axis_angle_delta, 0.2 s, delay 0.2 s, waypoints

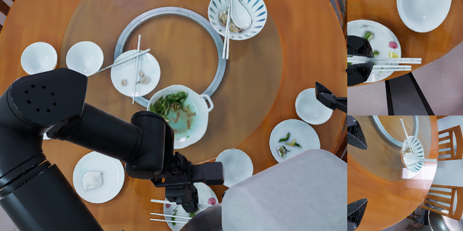R 377 -343 215, 79 21 -58, 26 -97 0, 92. L 74 72 96, -49 -30 -82, -87 23 43, 10. Camera 169 123 1002, 19 -3 -98, -14 -99 0

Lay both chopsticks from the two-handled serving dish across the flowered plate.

left position: -1.3 0.4 -2.4; rotation: 0.57 0.78 -0.26 0.4; gripper: 0.0
